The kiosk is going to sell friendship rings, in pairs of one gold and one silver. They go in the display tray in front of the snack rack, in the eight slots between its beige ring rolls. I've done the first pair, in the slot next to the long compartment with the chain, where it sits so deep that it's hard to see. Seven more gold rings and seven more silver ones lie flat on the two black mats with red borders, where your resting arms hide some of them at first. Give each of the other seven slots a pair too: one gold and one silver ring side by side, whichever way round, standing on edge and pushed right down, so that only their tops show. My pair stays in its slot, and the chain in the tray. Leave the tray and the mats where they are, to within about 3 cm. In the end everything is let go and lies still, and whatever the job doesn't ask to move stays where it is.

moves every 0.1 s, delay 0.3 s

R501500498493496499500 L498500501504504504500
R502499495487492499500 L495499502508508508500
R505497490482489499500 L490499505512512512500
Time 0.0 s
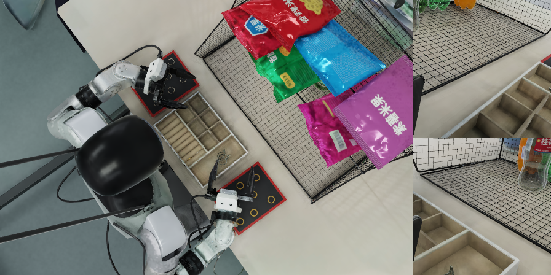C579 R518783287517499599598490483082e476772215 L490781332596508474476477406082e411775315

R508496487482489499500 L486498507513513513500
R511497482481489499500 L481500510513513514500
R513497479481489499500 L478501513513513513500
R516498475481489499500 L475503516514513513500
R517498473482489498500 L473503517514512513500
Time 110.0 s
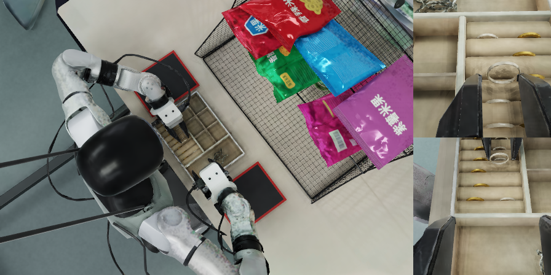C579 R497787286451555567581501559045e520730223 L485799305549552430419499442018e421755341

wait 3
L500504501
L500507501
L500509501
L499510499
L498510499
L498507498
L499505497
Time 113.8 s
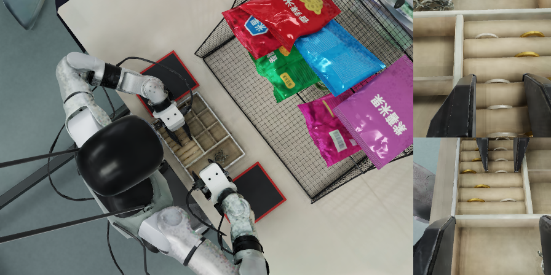C579 R497787286451556567581501559045e519730223 L486801303548551429418499443024e423758341

L495493503516506507500
L493491505519507509500
L488492509520507510508
L484493512520507511508
L481495518520506510500
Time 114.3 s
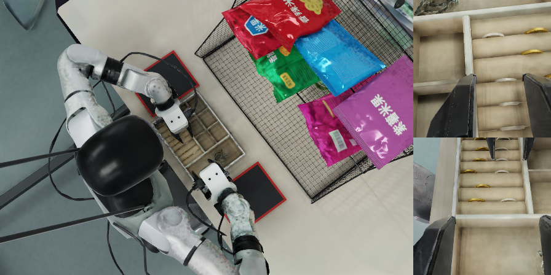C579 R497787286451556567581501559045e519730223 L487797305541567438415505448024e425752344

L480496522521507510500
L478500525521507510500
L479501527521507509500
L478505528521506509500
L479506528521506509500
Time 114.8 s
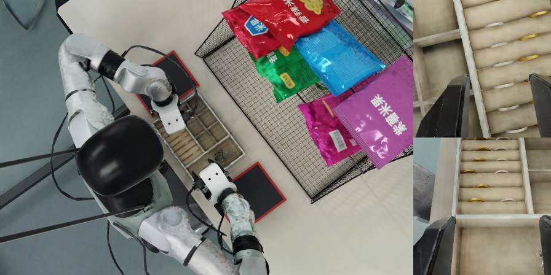C579 R497787286451556567581501559045e519730223 L481793313526588460409509460031e428743346

L480509527522507509500
L482510524521506509500
L487508517515504506500
L490508513513504506500
L491508512513504506500
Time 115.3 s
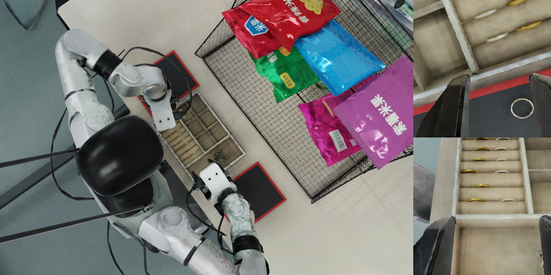C579 R497787286451556567581501559045e519730223 L472795325511599489404507473031e428739347

L492508511513504505500
L493506508509503504500
L495506506509503504500
L496506506511503504500
L496507506512504504500
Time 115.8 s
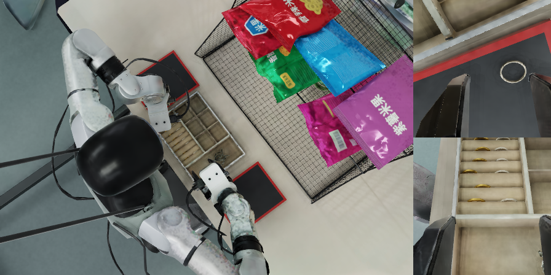C579 R497787286451556567581501559045e519730223 L468798330503600508402504480031e432740347

L495506506511503504500
L495505505511503505500
L495505504513504506500
L496504503509502504500
L495503504505500502500
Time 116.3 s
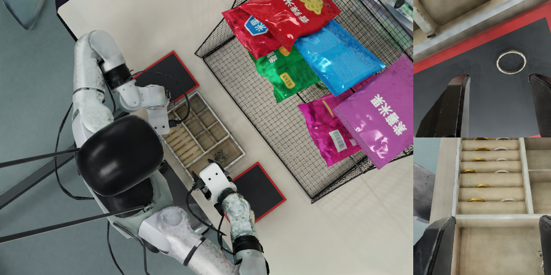C579 R497787286451556567581501559045e519730223 L467800332498597523401501486031e439742348

L496501503
L498500501
hold
hold
hold
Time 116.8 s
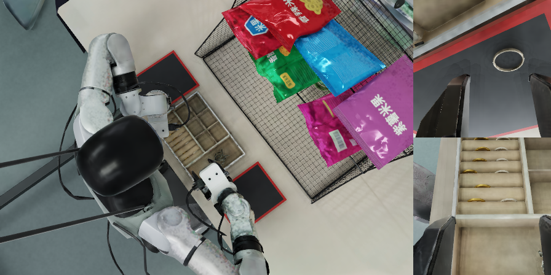C579 R497787286451556567581501559045e519730223 L466801333495595532401499489031e446743347

hold
L499503499
L498506499
L498507499
L499507500
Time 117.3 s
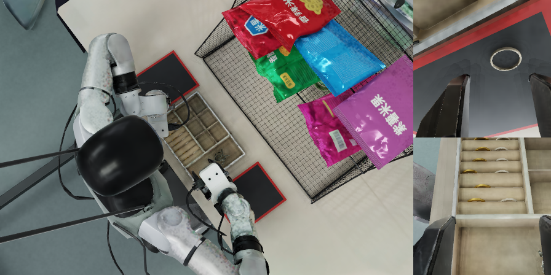C579 R497787286451556567581501559045e519730223 L466801333495594533401499489031e446744347

L499507500
L499505500
L500504500
L501502500
hold
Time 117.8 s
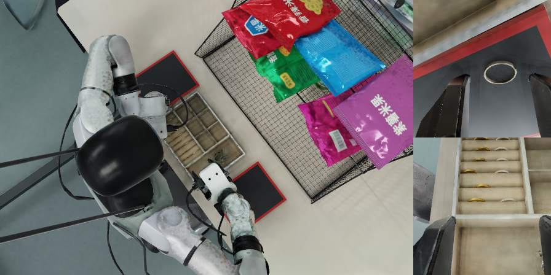C579 R497787286451556567581501559045e519730223 L465804333495594532401498489031e446745347

L500501500500500500481
L500501500500500500481
L501501500500500499490
L501501500500500499495
L501501500500500500495
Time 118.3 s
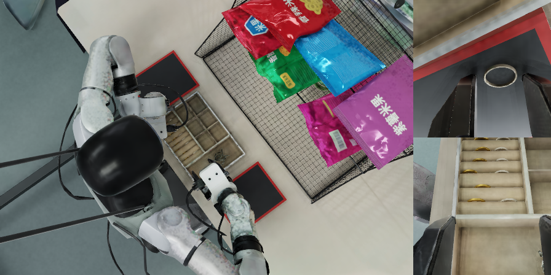C579 R497787286451556567581501559045e519730223 L465804333494594533401498489021e446746347

L501501500500500500495
L501501500500500500505
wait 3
L500501499500500500514
L500501499500501500508
L499501499
L497501499
L497501499
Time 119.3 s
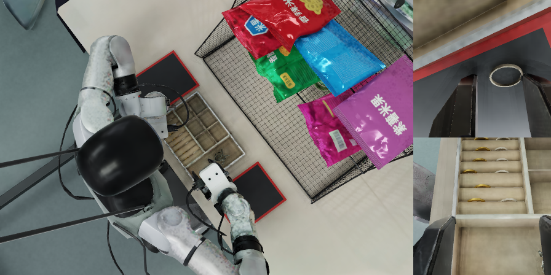C579 R497787286451556567581501559045e519730223 L466804333496594533401500488025e446746347

L497501499
L497499500
L497498501
L497499501
L498500500
L500501500
L499502500
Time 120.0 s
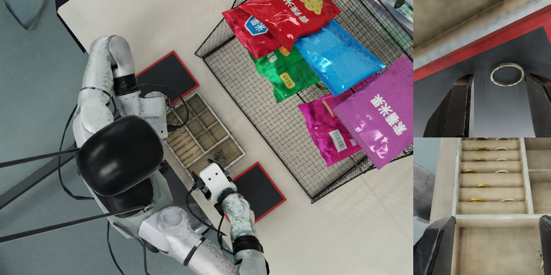C579 R497787286451556567581501559045e519730223 L465804333496594533401499490026e446746347

hold
hold
L499501500500499500486
L499501500500499500486
L501501500500500499493
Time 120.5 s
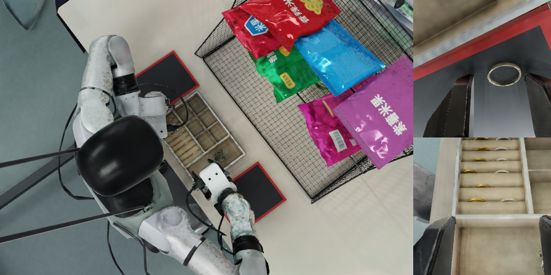C579 R497787286451556567581501559045e519730223 L465804333495594533401498489026e445745347

L501501500500500500495
L501501499500500500495
L501501499500500500495
L501501500500500500505
hold
hold
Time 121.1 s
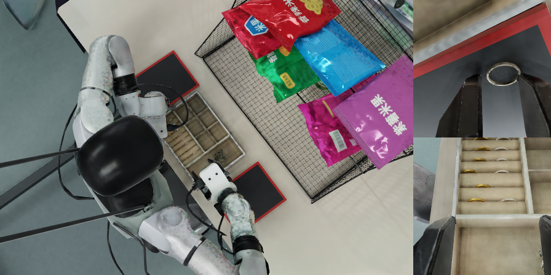C579 R497787286451556567581501559045e519730223 L465804333494594533401498488018e445745347

hold
L500498500
L501494500
L501493499495499498500
L500493498491497497500
L502492494485496494500
L508489490481496491500
L511486487478495490500
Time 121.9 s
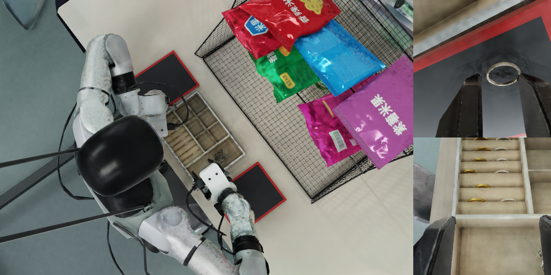C579 R497787286451556567581501559045e519730223 L465803334495595531401499487018e443744347

L516484484477495490500
L518483481477495490500
L519483479477494490500
L520484476478494490500
L521485475478493490500
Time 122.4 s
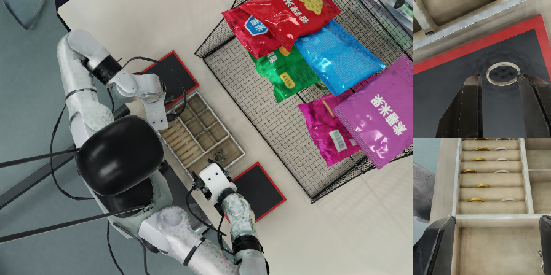C579 R497787286451556567581501559045e519730223 L467799330504600503403504478018e428740347

L521488474478493491500
L522489473477492491500
L523492473478492491500
L523493473478492491500
L521497475478493491500
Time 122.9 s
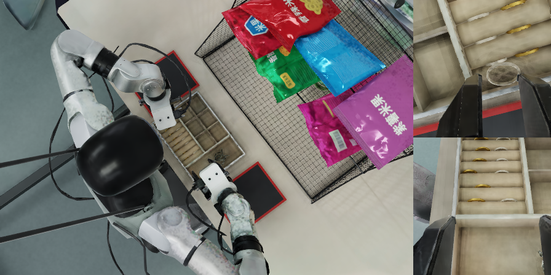C579 R497787286451556567581501559045e519730223 L475794319518594471406508466018e425739346

L519498478479493491500
L514498486486495493500
L513498490487495493500
L511500491487495494500
L510501491486495494500
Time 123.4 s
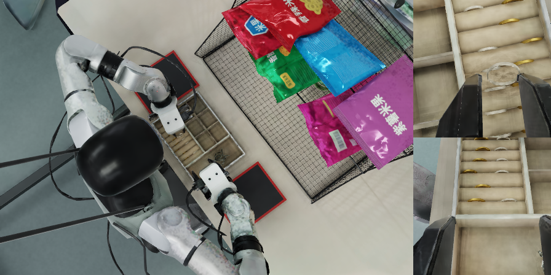C579 R497787286451556567581501559045e519730223 L482794308531579447411505456018e426745346

L508498494491497495500
L507499496491497496500
L506500495489496495500
L505502495487495495500
L505500496489496495500
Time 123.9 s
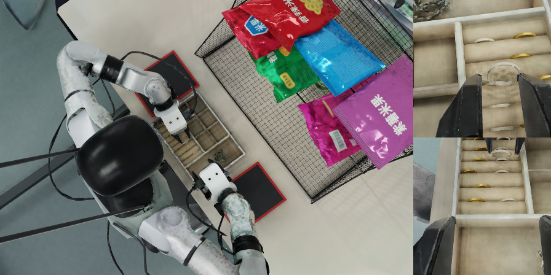C579 R497787286451556567581501559045e519730223 L486796304541565436414504449018e425751344

L505499498489497495500
L505500498488496495500
L503499499491497496500
L502497500496498498500
L502496500
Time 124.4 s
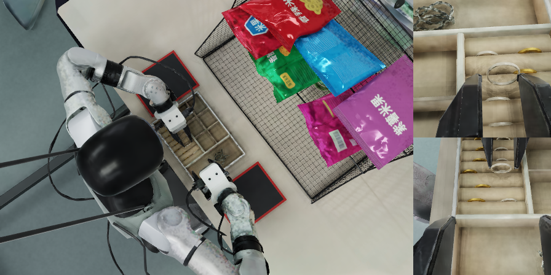C579 R497787286451556567581501559045e519730223 L487798302548552429417501444018e424755342

L501496500e498503498
L501496500
L502496500
L502497500
hold
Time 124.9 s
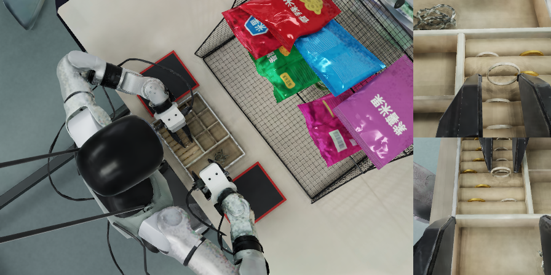C579 R497787286451556567581501559045e519730223 L487798302550548428418499442018e423757341

hold
hold
hold
hold
L500504499
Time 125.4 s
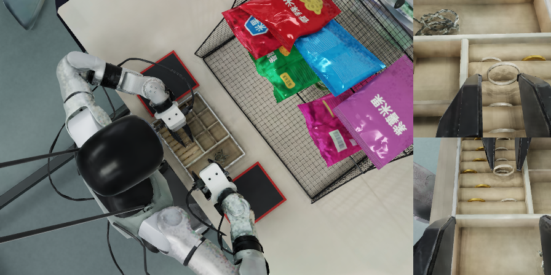C579 R497787286451556567581501559045e519730223 L488798302551547428418500442018e423758341

L501508498
L501509499
L499509500
L499508500
L500506499
